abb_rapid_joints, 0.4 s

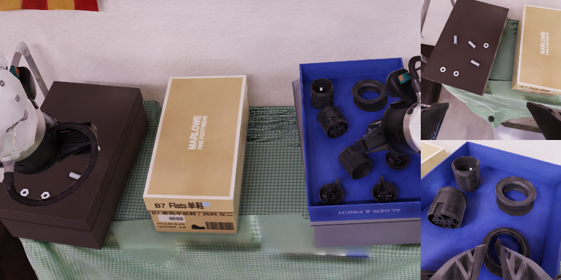R joints 23 -65 -40 -69 123 30 -1, 648 -76 139, 57 35 -74, 49 -87 -3, 17. L joints -80 -54 81 -92 -170 53 31, 477 354 300, 43 7 -90, 17 -99 0, 88. Camera -2 3 957, 61 18 -78, 11 -98 -14
T_ROB_R: MoveAbsJ [23.1,-64.8,-39.9,-69.5,123.1,29.9,-1.0], vmax, fine, tool0;
T_ROB_R: g_MoveTo 16.9;
T_ROB_L: MoveAbsJ [-79.9,-53.7,81.4,-91.6,-169.9,52.9,30.6], vmax, fine, tool0;
T_ROB_L: g_MoveTo 88.0;

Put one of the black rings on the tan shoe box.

T_ROB_R: MoveAbsJ [21.4,-66.3,-39.9,-67.2,122.9,29.4,-0.5], vmax, fine, tool0;
T_ROB_R: g_MoveTo 0.0;
